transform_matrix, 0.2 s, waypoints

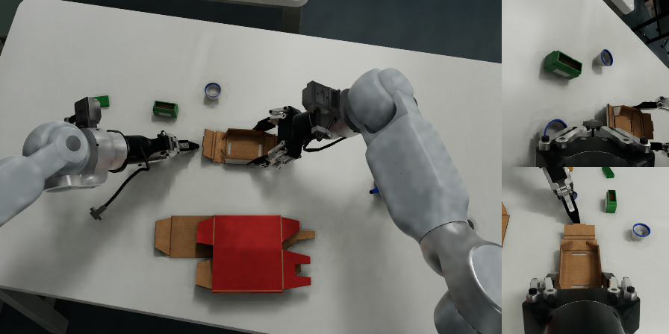R 636 -15 10, 0 67 -74, 100 1 0, 61. L 633 89 7, 38 -66 -65, 0 -70 71, 0. Camera 104 -50 1204, 38 3 -92, 7 -100 0
right matrix: -0.010 1.000 -0.002 0.636 0.743 0.009 0.670 -0.015 0.670 0.005 -0.743 0.010; gripper: 0.061
left matrix: 0.924 0.000 0.381 0.633 0.272 -0.701 -0.659 0.089 0.267 0.713 -0.648 0.007; gripper: 0.000

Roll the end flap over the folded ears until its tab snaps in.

right matrix: -0.009 1.000 -0.003 0.636 0.743 0.009 0.669 -0.015 0.669 0.004 -0.743 0.010; gripper: 0.054
left matrix: 0.924 0.004 0.381 0.633 0.273 -0.705 -0.654 0.090 0.267 0.709 -0.653 0.002
